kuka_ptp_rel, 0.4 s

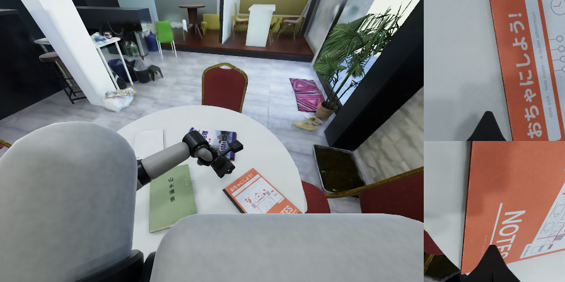R joints -39 90 -120 -140 -82 43 -27, 191 -190 54, 43 5 -90, 65 68 34, 0. L joints -20 40 -48 -123 31 62 -17, 403 -11 53, 9 -53 -84, -88 -44 19, 0. Torso joints 580. Base. Camera 64 60 590, 69 0 -72, 0 -100 0

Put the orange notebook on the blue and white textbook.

R: PTP_REL {A1 1.23, A2 3.75, A3 -0.56, A4 0.00, A5 2.81, A6 1.67, A7 4.13}
L: PTP_REL {A1 0.32, A2 -6.46, A3 1.15, A4 3.56, A5 1.69, A6 2.97, A7 1.69}
SET_base({forward 0.0, left 0.0, turn_left -0.05})
